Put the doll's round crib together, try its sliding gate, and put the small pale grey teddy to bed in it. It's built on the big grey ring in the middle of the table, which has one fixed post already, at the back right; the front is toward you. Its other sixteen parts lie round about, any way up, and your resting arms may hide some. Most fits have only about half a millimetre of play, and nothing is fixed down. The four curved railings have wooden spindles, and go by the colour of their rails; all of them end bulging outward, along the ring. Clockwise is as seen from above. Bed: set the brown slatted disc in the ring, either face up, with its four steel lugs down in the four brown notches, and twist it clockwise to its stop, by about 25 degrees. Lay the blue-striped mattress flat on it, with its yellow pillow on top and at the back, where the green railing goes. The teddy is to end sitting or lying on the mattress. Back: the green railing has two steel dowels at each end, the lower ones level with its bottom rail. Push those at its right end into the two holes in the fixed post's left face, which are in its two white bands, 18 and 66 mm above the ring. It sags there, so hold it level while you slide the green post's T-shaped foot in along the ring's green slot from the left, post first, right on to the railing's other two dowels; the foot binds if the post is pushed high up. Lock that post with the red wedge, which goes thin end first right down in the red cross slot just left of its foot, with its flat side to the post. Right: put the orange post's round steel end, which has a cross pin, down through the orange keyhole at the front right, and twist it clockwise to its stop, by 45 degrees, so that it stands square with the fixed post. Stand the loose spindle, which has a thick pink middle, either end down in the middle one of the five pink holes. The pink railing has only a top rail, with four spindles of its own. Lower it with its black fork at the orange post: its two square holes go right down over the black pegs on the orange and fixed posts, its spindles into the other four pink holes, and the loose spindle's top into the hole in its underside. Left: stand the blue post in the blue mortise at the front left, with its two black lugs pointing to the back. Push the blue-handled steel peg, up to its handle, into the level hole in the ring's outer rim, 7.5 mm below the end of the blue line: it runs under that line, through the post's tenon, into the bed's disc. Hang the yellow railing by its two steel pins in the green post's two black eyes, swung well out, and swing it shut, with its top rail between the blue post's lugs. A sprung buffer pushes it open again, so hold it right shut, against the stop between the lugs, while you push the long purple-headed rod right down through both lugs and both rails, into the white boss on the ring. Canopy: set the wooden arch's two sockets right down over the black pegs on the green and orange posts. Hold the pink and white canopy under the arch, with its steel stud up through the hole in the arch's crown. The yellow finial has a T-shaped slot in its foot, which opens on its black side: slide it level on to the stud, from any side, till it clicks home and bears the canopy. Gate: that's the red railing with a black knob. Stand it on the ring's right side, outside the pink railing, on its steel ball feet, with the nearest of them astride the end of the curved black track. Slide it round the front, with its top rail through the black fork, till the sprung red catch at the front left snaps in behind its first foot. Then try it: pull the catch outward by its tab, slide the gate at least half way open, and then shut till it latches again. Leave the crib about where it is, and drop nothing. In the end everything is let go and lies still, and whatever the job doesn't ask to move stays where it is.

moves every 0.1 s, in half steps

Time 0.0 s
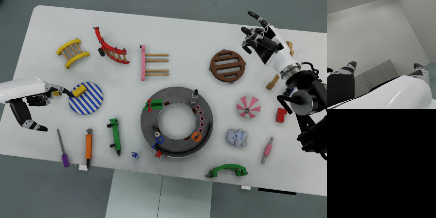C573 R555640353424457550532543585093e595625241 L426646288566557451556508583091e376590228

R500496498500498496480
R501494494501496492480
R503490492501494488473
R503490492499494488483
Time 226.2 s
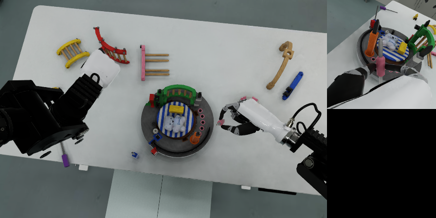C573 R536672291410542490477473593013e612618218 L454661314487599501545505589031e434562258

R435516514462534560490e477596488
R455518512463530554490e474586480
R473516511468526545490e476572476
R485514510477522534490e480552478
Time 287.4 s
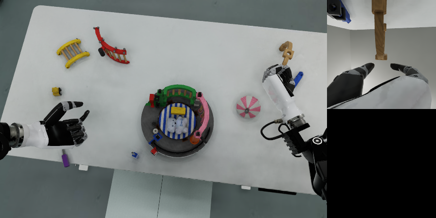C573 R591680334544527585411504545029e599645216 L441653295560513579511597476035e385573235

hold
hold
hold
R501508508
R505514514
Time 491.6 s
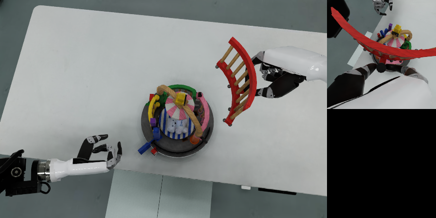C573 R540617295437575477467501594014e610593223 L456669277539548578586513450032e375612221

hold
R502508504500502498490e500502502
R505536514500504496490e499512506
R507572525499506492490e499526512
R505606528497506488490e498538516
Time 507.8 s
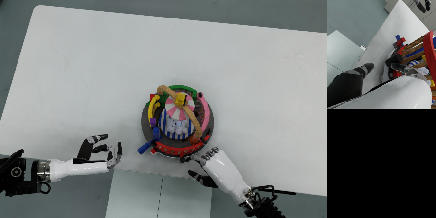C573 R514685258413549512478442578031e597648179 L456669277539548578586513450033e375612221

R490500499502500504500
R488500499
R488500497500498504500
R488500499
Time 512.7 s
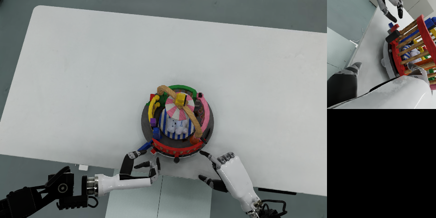C573 R524687259414543529494435576079e585651167 L482681268540549577585512448034e385635224

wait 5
R496500504 L502504504
R495500507 L503508506
R495500507 L505510506
R495500507 L505508506
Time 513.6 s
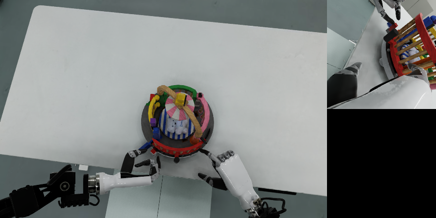C573 R523687261414543529494435576079e585651168 L483683269540549577585512449034e386636224

R494502505 L505506506
R494502505 L505506506
R494500503498502500500 L504506504
R496500502 L502502502
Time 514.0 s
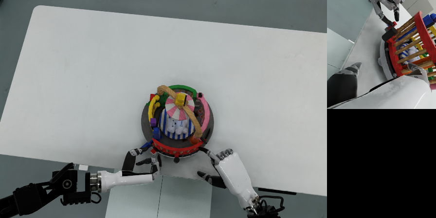C573 R523687262415543530494436576079e585652168 L483684270540549577585512449034e387637225

R496500500 L502502502
R494500503 L502506504
R494500503 L505506506
R494500505 L505506506
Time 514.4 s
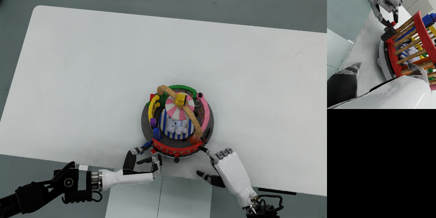C573 R522687263415543530495436577079e584652168 L483685271540549577585512449034e387638225

R494500505 L505506506
R494500503 L502504502
R496500500 L502502502
R496500502 L502504502
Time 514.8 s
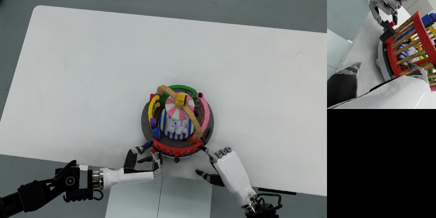C573 R522687263415543530495436577079e584653169 L484686272540549577585512449034e388639226

R496500502 L502504502502500500465
L502500500502500498464
L500500500500500498489
hold
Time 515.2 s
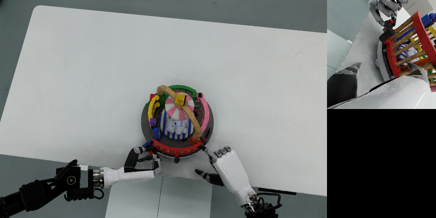C573 R521687263415543530495436577079e584653169 L484686273540548578585512449007e388639226

L501500494
L503500492
L503500492
L503500492
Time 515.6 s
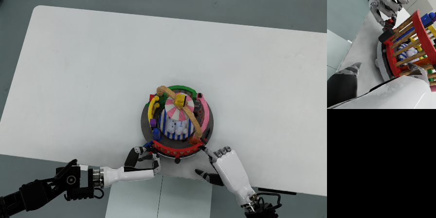C573 R521687263415543530495436577079e584653169 L484686273539548578586512450005e388639226

L503500492
L503500492
L503500490
L503500490
L503500492
L503500492
L503500492
L503500490
L503500490
R502500502500498500500 L503500492
R506500501498496500500 L503500492
R508500503498496498500 L503500490
R511498505498496496500 L503500490
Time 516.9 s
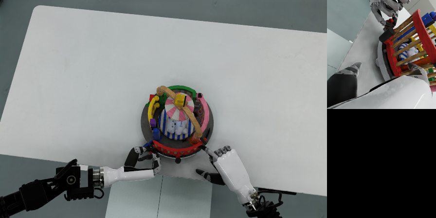C573 R522688264414543527493437577079e585653170 L484686273539548578586512450005e388639226

R511496505 L503500492
R511498507498498498500 L503500492
R511498507496496498500 L503500490
R513496507 L503500490
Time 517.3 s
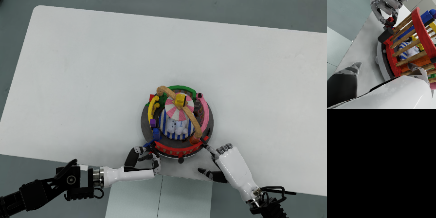C573 R524687265414545525491439579079e587652172 L484686273539548578586512450004e388639226

R515496509498496496500 L503500492
R515498509496494496500e530488519 L503500492
R511496507e524490516 L503500490
R504498502 L503500490
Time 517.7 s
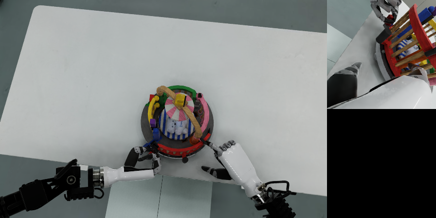C573 R526687266414547522488441580079e591651174 L484686273539548578586512450004e388639226

L503500492
L503500492
L503500490
L503500490
L503500490
L503500490
L503500492498502500534
L503500492498502500534
L501500494500502500521
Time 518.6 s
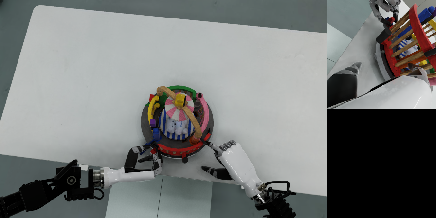C573 R526687266414547521488441580079e591650174 L484686273540548578585512449028e388639226

L500500496500500500505
hold
hold
hold
L497490492
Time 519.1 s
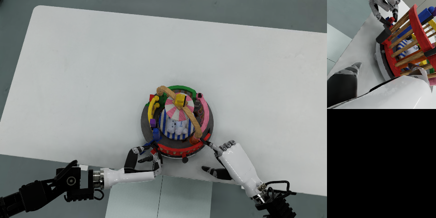C573 R526687266414547521488441580079e591650174 L484686272540548578585512449029e388639226

L492480483
L482470482
L470468485
L467476495
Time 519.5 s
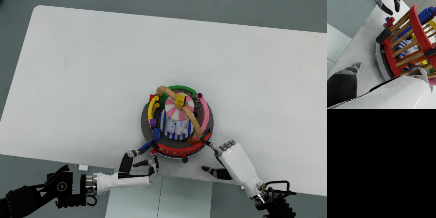C573 R526687266414547521488441580079e591650174 L481680269540548578585511449029e384634224

L470486505
L473488511
L473488511
L473488509
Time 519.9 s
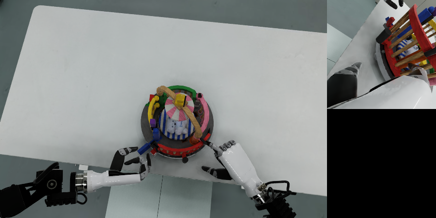C573 R526687266414547521488441580079e591650174 L475678270540549578585512449029e381629223

L473488509
L480492506
L481492508
L477488508
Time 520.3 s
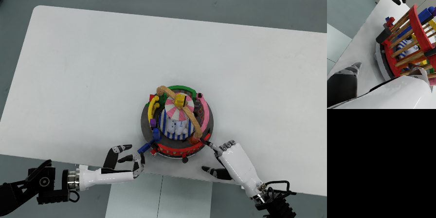C573 R526687266414547521488441580079e591650174 L471676272540549578585511449029e379625223

L473488511
L473488511
L475490511
L475490511
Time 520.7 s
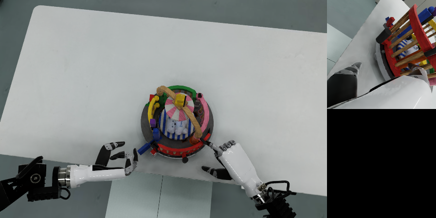C573 R526687266414547521488441580079e591650174 L466673273540549578585511449029e377621222

L479492508500498500500
L481494508
L482494506
L483494508
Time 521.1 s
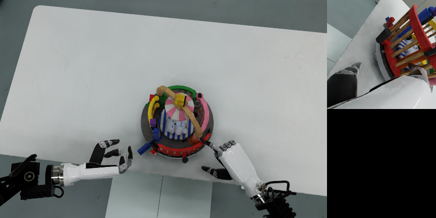C573 R526687266414547521488441580079e591650174 L463672275540549578585511449029e376618222

L485494508
L486494505
L488494505
L488496505
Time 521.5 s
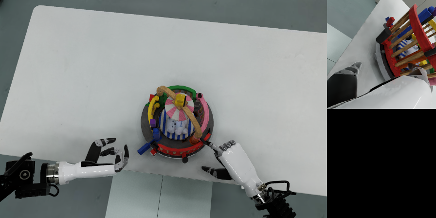C573 R526687266414547521488441580079e591650174 L461671275540549578585511449029e375616222

L490496505
L490496505
L490496505
L490496505
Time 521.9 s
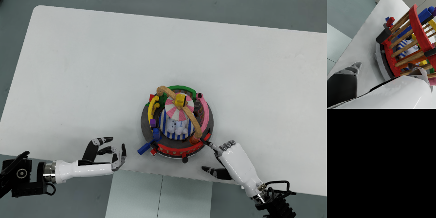C573 R526687266414547521488441580079e591650174 L459670276540549578585511449029e375614222

L490496505
L490496505
L490496505
L490496505
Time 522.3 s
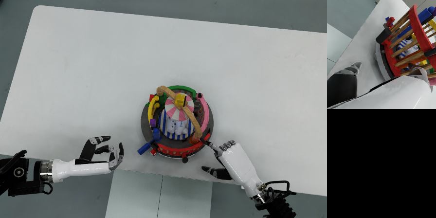C573 R526687266414547521488441580079e591650174 L457669277540549578585511449029e375613221

L490496505
L492496505
L496498502
hold
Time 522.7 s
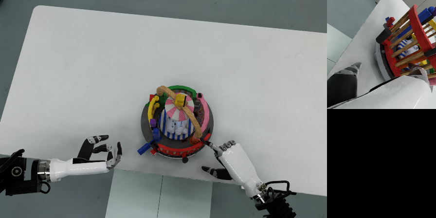C573 R526687266414547521488441580079e591650174 L456669277540549578585511449029e375612221

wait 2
R506500503498498500500
R511500507496496498500
R513500507
R513498509498496496500
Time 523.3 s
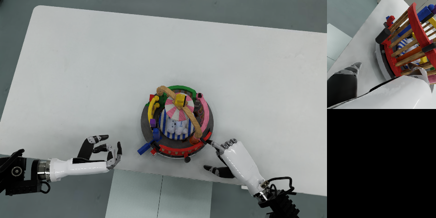C573 R527687267414548519486442581079e593650175 L456669277540549578585511449030e375612221

R511498509496496496500e524488520
R511496511498496498500
R511498509496496496500
R511500511496496496500
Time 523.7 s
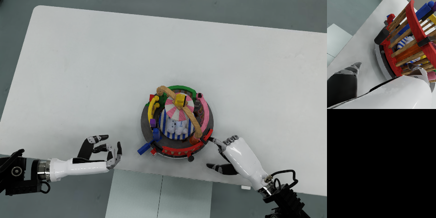C573 R529686269414550514482446582079e597648179 L456669277540549578585511449030e375612221

R511498511498496498500
R511498511498496498500
R511498511496496496500
R511498511496496496500e520486520
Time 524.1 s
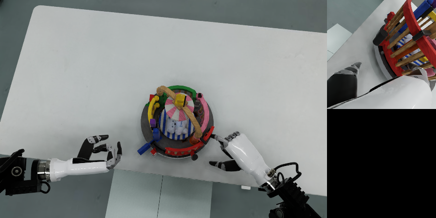C573 R531686271415551510479448583079e599647182 L456669277540549578585511449030e375612221

R511496513496496496500e520486522
R511500513496496496500
R509500511
R509500511498496498500
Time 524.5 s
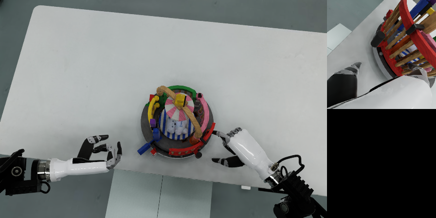C573 R533685273415552506476451584079e601645186 L456669277540549578585511449030e375612221

R509498513496496496500
R509498513496496496500
R509498513496496496500e514488523
R509498513496496496500e514486525
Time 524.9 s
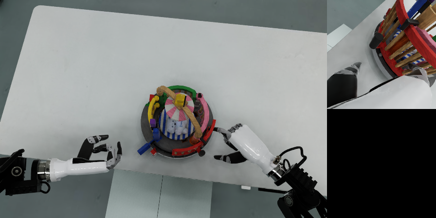C573 R534685275416554502473454585079e603644189 L456669277540549578585511449030e375612221

R509500513
R507500513496496498500
R507500513496496498500
R507498513498496496500
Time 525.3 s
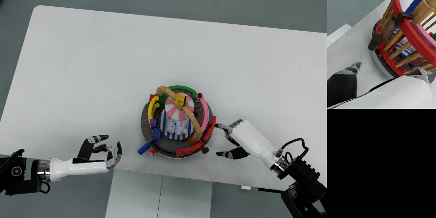C573 R536684278417555498470457585079e604643193 L456669277540549578585511449030e375612221

R505498514496496496500
R505498514496496498500
R505498514496496498500
R505498514496496496500e511486525
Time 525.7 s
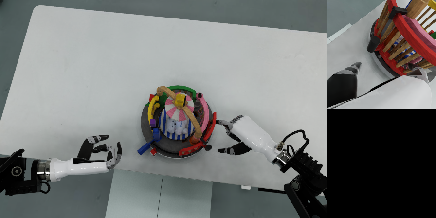C573 R536684280418556494466461586079e605642197 L456669277540549578585511449030e375612221

R503496514496496496500e511486527
R507498513
R506500516496496498500
R503500514494494499500
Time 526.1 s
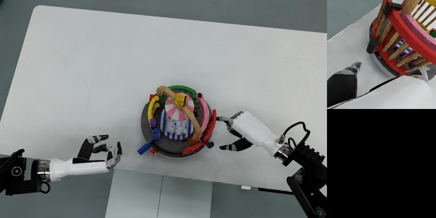C573 R538684283419558489463464586079e606640201 L456669277540549578585511449030e375612221

R502496516
R499496514498496498500
R499498514496496496500
R499496514496496498500
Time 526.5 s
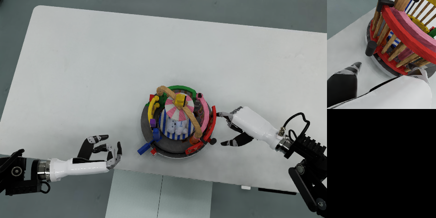C573 R538683285421559486460467586079e606640205 L456669277540549578585511449030e375612221

R499498508e504492518
R498500502e503492510
hold
hold
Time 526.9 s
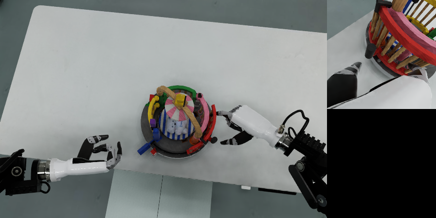C573 R538683286420559484459468585079e606639206 L456669277540549578585511449030e375612221

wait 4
R499502494502502500500
R499502488504504502500
R499502486
R499504486504504502500
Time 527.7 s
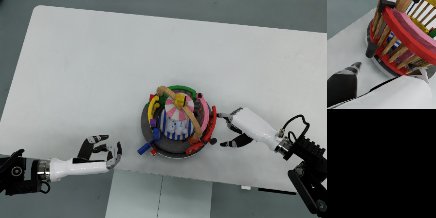C573 R537683284420558488462465586079e607639204 L456669277540549578585511449030e375612221

R497502486504504502500
R496504484502504502500
R499502486504504502500
R496502484504504504500
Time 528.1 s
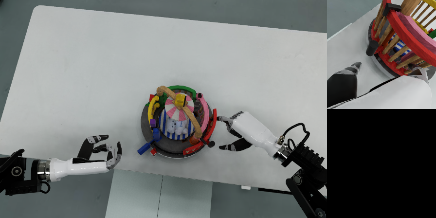C573 R537684282419558492465462586079e607639200 L456669277540549578585511449030e375612221

R496502484
R496504484504504502500e507492489
R497502486506504501500e507490489
R496504482502502502500
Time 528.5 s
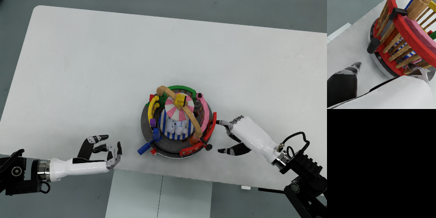C573 R536684279418556497468458585079e607638198 L456669277540549578585511449030e375612221

R494504484502504502500
R492504485504504502500
R492504485504502504500
R492504485502502504500
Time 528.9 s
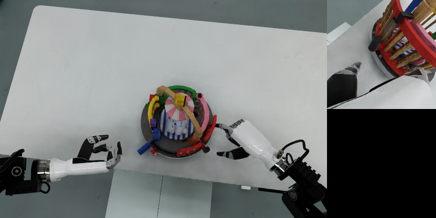C573 R536685277417555501471455585079e607638195 L456669277540549578585511449030e375612221

R490504483502504504500
R490502485
R488502485504504504500
R488502485506504503500
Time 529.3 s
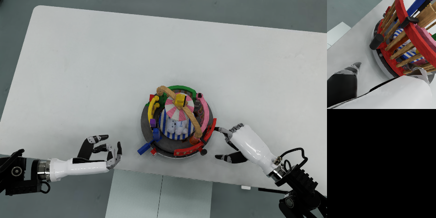C573 R535685275416554505474452584080e607639192 L456669277540549578585511449030e375612221

R488504485
R488502485502502504500
R489500487504504504500
R488502485
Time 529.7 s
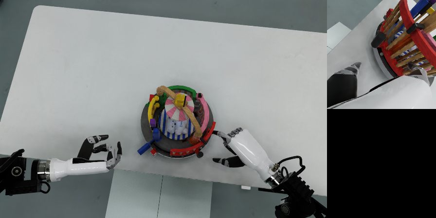C573 R533685273416553508477450583080e606640190 L456669277540549578585511449030e375612221

R487502487502504504500
R487502487504504504500
R486502485
R487502487502504504500
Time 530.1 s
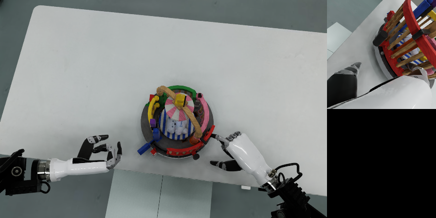C573 R531686271415551512480447582080e605641187 L456669277540549578585511449030e375612221

R487502487504504504500
R487502487504504504500
R487502489
R485502487502504504500
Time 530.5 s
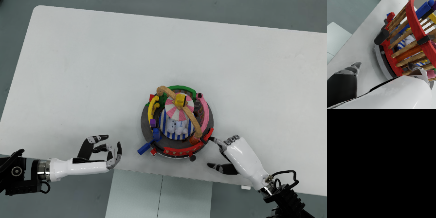C573 R530686269415550516483444581080e603643185 L456669277540549578585511449030e375612221

R487500489504504504500e477520474
R485502487504504504500e473522470
R485500489505504506500
R487502491
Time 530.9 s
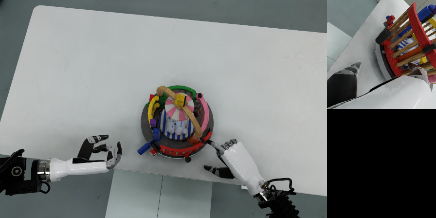C573 R527687267414548520486442580080e599646181 L456669277540549578585511449030e375612221

R487502491502504504500
R485502489504504504500e469520471
R485502489e465520467
R487500493502504504500
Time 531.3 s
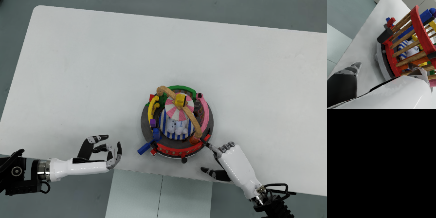C573 R525687265414546523489439578080e594649177 L456669277540549578585511449030e375612221

R487500493504504504500
R487500493504504504500
R487502493
R487502491500502502500e472512479
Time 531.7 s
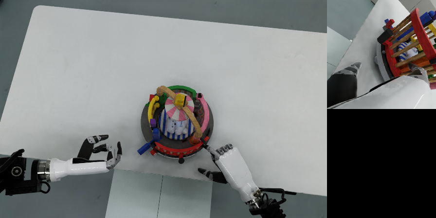C573 R523687264414544527491437577080e591651175 L456669277540549578585511449030e375612221

R487502491502502502500e468512477
R487502491
R487500493502502502500
R492500497
